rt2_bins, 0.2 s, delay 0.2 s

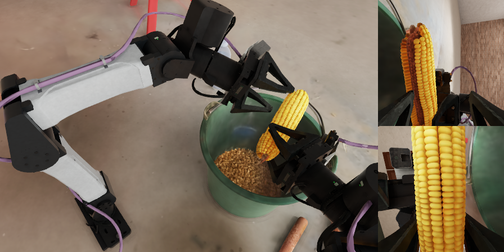R 327 111 352, 15 99 -4, -3 -4 -100, 46. L 372 153 396, 50 -82 -29, 3 -31 95, 67. Camera 35 6 725, 40 48 -79, 77 -63 1

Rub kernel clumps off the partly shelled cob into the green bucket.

0 129 128 128 128 128 128 255 130 129 129 131 128 129 207
